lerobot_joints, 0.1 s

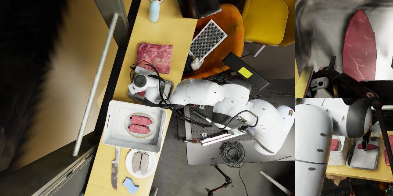R joints -29 51 8 -90 -12 140 -85, 630 -265 14, -4 -2 -100, -94 34 3, 89. Camera 603 -141 1175, 0 -3 -100, -100 2 0
{"j1.pos": -28.8, "j2.pos": 51.3, "j3.pos": 7.6, "j4.pos": -89.9, "j5.pos": -11.5, "j6.pos": 139.8, "j7.pos": -85.3, "grip.pos": 100}

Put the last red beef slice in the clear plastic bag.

{"j1.pos": -30.1, "j2.pos": 51.9, "j3.pos": 8.9, "j4.pos": -89.7, "j5.pos": -11.0, "j6.pos": 141.6, "j7.pos": -87.6, "grip.pos": 100}
